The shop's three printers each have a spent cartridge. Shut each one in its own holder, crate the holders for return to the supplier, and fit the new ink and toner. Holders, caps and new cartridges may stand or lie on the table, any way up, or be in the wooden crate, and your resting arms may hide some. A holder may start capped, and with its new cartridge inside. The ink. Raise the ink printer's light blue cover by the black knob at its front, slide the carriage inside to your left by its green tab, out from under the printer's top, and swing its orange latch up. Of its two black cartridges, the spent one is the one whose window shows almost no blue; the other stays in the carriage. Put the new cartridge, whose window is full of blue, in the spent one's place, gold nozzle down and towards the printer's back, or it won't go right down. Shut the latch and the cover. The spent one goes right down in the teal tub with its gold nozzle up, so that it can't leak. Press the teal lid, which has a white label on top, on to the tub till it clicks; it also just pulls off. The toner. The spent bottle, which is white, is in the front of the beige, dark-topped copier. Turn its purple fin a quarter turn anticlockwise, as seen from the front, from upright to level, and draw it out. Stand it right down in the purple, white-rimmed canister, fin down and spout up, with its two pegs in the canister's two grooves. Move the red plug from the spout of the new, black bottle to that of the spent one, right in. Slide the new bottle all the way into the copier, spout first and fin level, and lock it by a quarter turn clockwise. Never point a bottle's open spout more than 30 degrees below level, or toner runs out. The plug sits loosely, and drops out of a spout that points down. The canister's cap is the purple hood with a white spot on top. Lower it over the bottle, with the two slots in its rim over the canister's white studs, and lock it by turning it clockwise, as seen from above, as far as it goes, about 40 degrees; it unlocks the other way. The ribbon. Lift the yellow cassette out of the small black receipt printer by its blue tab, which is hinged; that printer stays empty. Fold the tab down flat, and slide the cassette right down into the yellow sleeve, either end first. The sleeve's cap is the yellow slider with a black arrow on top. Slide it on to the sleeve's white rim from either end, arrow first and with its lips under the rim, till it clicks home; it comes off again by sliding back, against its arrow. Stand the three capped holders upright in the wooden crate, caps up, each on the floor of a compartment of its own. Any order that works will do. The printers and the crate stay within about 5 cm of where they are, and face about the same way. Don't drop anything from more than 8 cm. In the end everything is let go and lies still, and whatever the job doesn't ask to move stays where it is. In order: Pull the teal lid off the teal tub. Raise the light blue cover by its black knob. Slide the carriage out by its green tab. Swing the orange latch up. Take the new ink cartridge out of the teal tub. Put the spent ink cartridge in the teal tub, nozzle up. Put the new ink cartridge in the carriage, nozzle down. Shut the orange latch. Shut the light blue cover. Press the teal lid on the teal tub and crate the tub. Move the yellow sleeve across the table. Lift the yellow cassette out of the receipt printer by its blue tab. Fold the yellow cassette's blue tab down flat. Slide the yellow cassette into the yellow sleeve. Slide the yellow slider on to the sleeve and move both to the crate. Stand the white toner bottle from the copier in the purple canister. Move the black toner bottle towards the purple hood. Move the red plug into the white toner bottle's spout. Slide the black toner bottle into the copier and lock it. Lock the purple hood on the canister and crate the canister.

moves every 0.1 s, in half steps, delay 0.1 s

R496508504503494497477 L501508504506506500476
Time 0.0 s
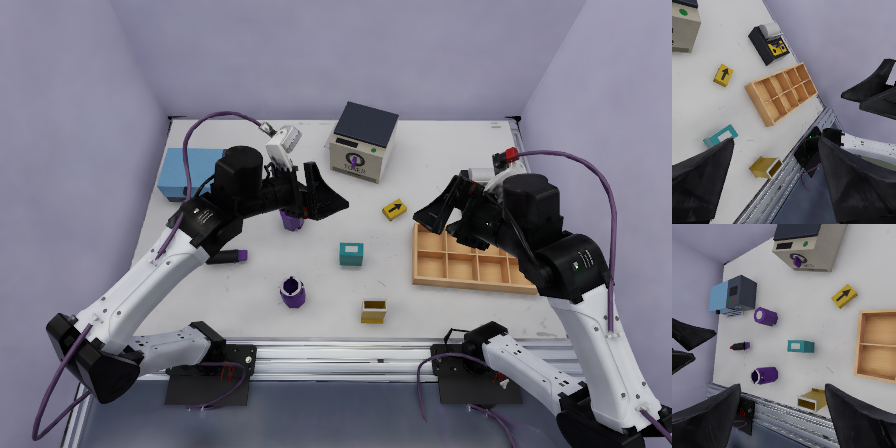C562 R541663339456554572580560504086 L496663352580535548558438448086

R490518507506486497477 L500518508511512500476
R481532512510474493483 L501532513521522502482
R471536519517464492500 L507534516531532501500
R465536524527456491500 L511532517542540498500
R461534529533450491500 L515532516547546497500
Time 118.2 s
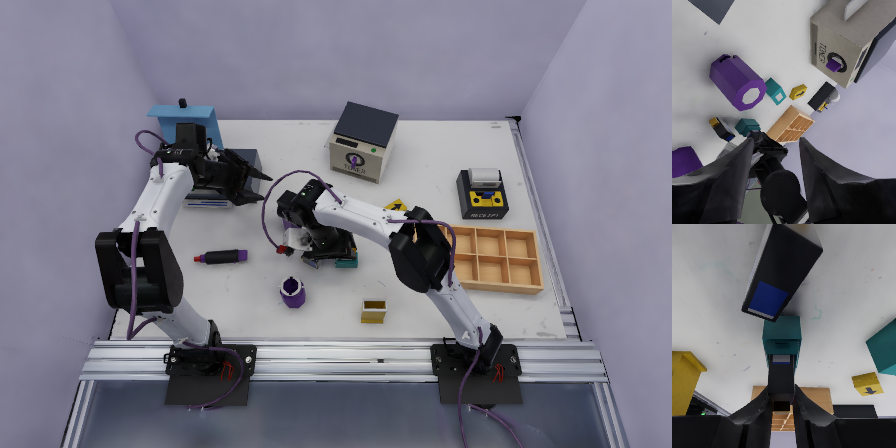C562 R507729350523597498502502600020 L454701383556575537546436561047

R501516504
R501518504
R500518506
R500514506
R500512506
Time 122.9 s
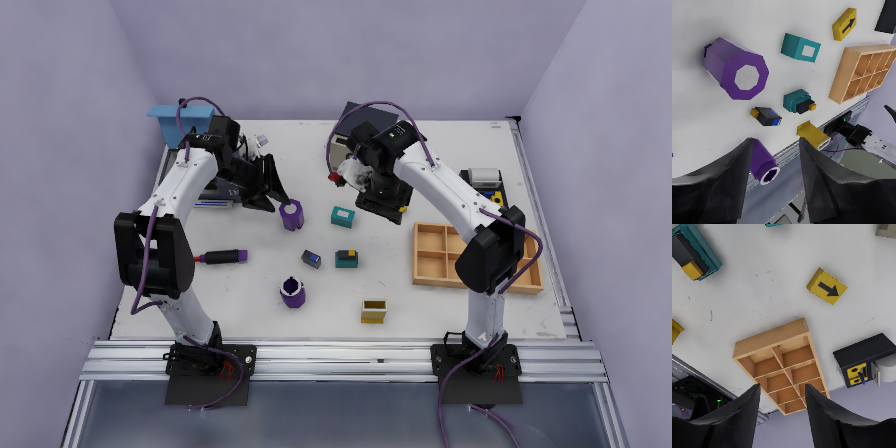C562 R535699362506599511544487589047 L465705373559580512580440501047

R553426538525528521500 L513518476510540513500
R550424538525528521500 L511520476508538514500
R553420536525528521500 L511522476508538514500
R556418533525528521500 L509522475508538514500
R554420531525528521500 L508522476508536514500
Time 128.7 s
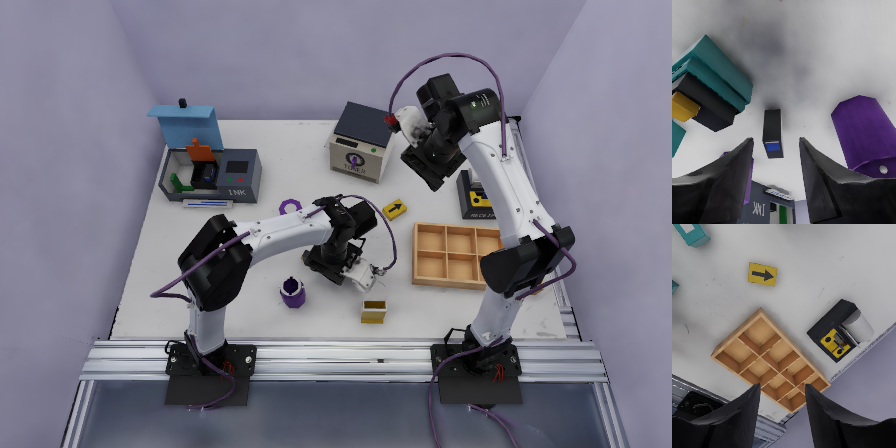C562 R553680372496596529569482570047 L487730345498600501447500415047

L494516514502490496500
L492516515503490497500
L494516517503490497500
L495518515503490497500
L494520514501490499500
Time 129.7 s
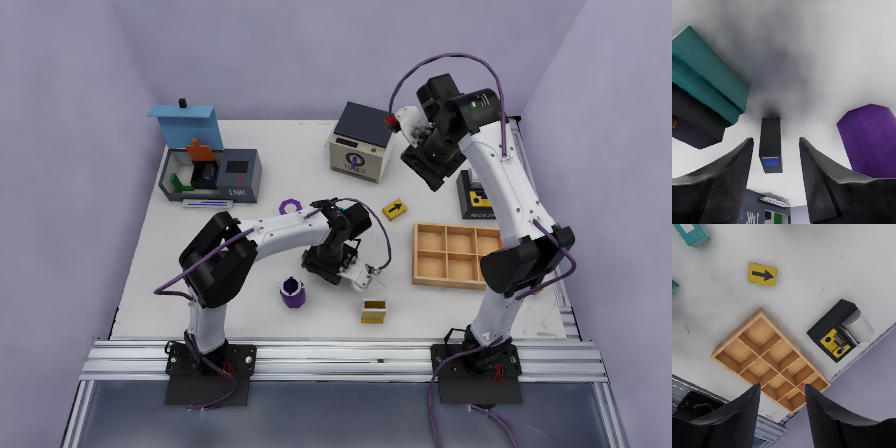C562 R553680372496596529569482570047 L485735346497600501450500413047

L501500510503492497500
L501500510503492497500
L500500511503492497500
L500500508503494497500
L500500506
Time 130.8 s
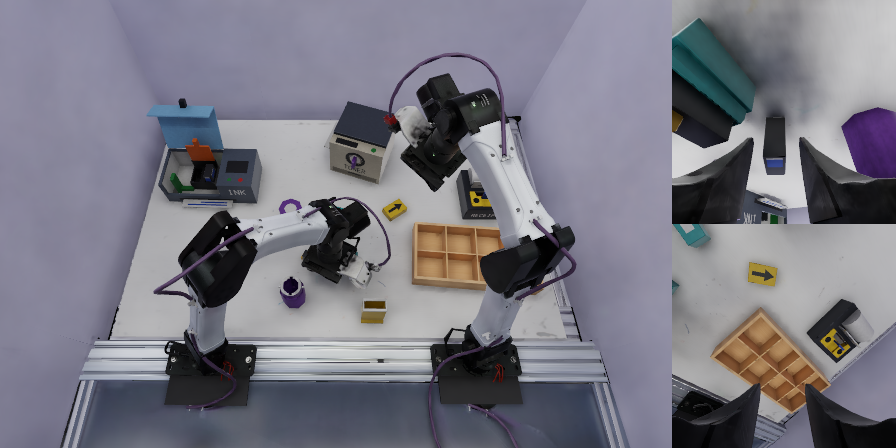C562 R553680372496596529569482570047 L485736348499600503453502412047

L500498500499500499460
L500498500500500500464
L500498500499500499481
L500498500499500499481
L500498500500500500481
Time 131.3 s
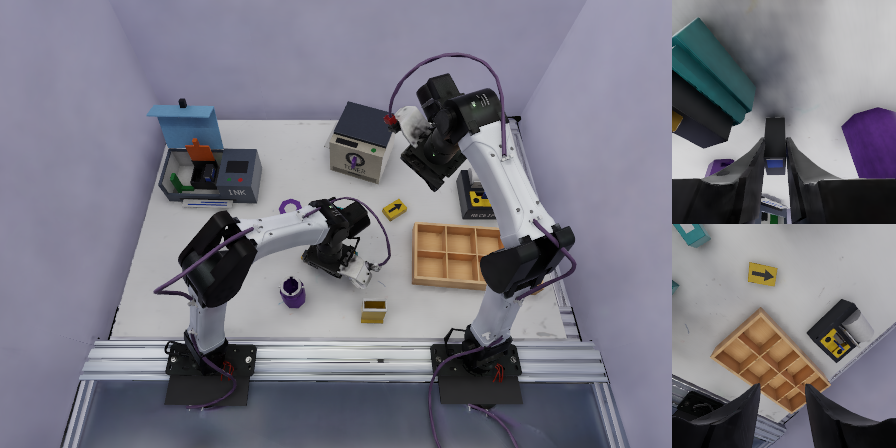C562 R553680372496596529569482570047 L485736348499600503453502412020

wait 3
L501480499
L501460499
L500434503500498497490
L500408508503498494490
L489378521509490486490
L474358528511482479490
L455348534512476475490
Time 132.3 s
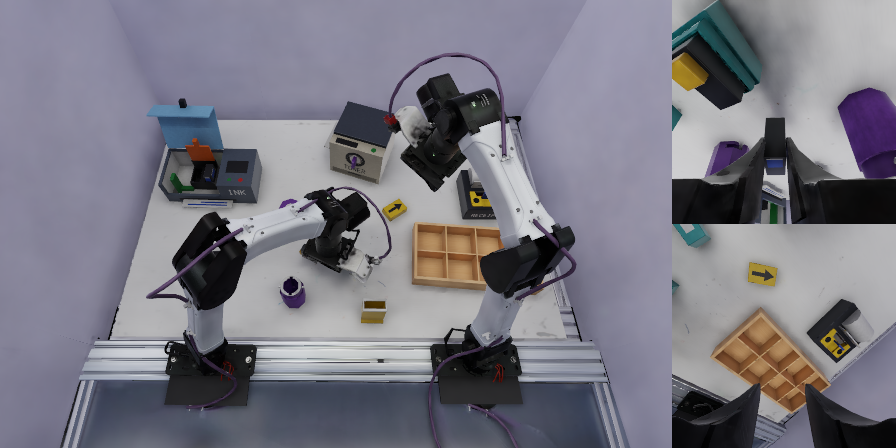C562 R553680372496596529569482570047 L484726349500600504455503411020

L448344538515472472490
L445374538515468469490
L442402538515466466490
L442440541517464465490
L443464545518464464490
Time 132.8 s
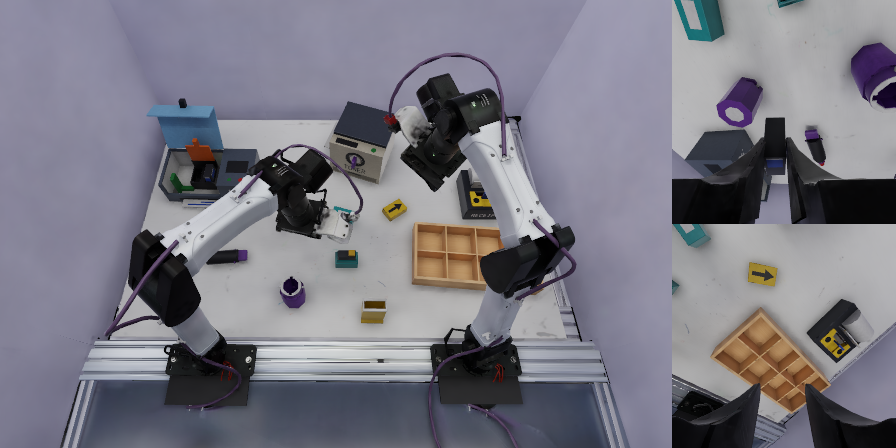C562 R553680372496596529569482570047 L472703358515598515476519405020

L449484548520466462490
L459490555522466460490
L463488565527466458490
L465484571530466456490
L465478574532466456490
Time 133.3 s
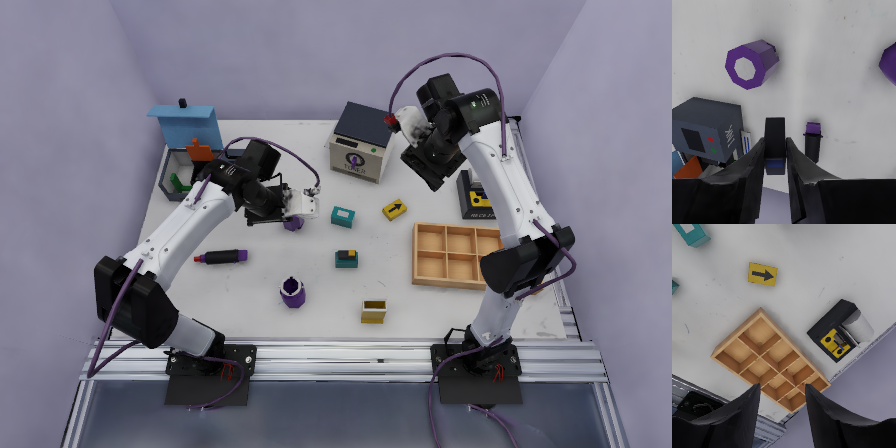C562 R553680372496596529569482570047 L457702364526592528505528404020

L465476577535466456490
L467472578537468454490
L465470580538468456490
L462468582538468456490
L461464584539468457490
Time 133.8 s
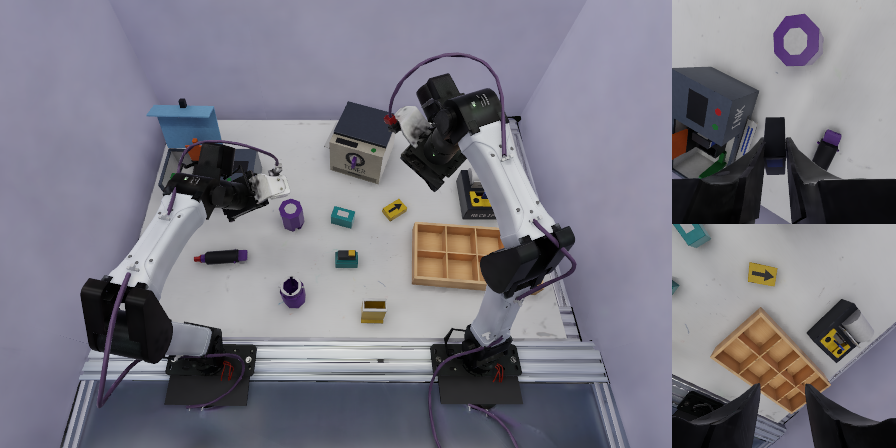C562 R553680372496596529569482570047 L445704373534582547535535413020

L461462584541468456490
L458460584542468457490
L456456585542468457490
L454452585544468459490
L452448586545468460490
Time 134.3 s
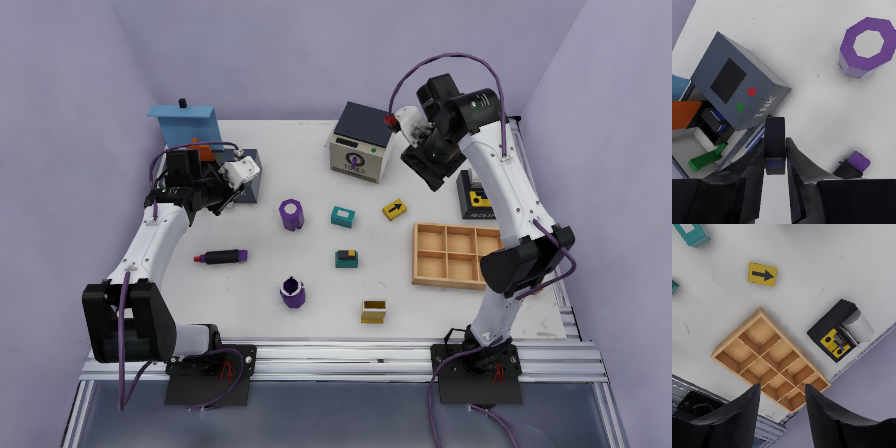C562 R553680372496596529569482570047 L433705383535567565563535430020

L449452586544468462490
L447456586542468460490
L444460586541466462490
L441460583541466462490
L440456582542466463490
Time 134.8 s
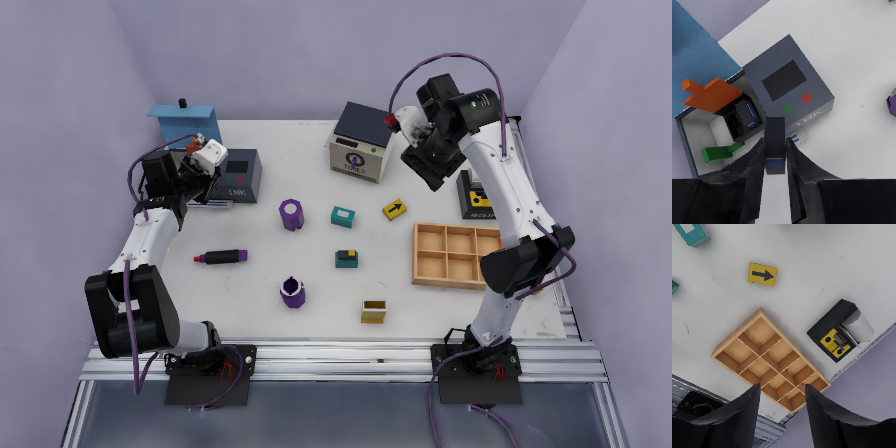C562 R553680372496596529569482570047 L419704395527548583586527457020

L437458582545466463490
L434464582545466463490
L434478579545464466490
L436486574542466469490
L450476558537472478490
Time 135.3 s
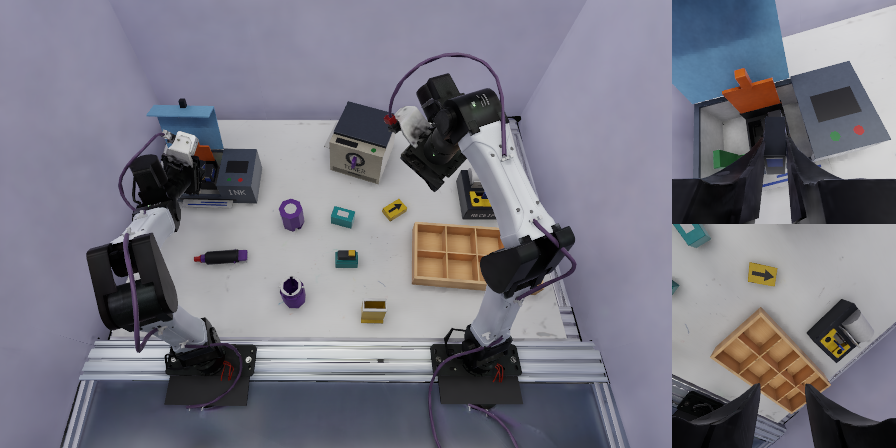C562 R553680372496596529569482570047 L409707405517534592597512478020

L456476550537476484490
L462472541537480490490
L465480539534482493490
L469482529527486494490
L475480523526488498490
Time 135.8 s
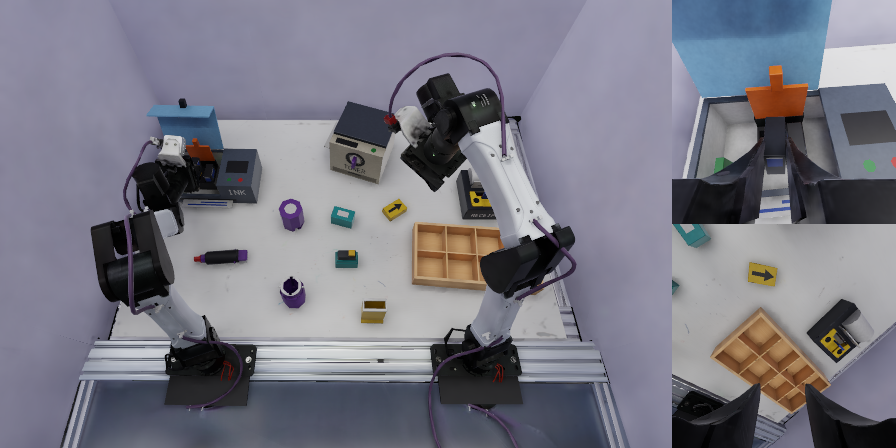C562 R553680372496596529569482570047 L403713410508525596600502491020

L480474519525490501490
L484476518524492502490
L485484517521494502490
L487484515520494503490
L485484514520494503490
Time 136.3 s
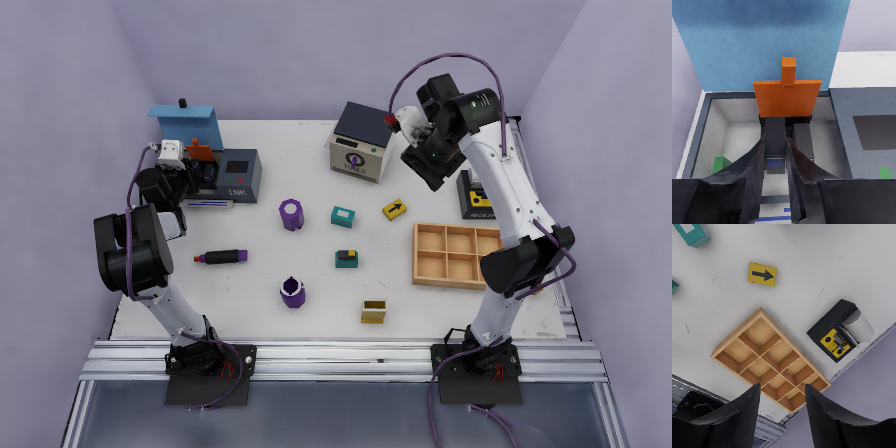C562 R553680372496596529569482570047 L401716412506522597600499494020

L485484514520494503490
L487480512517494503490
L488480511516494502490
L490476510514496503490
L491474511515496505490
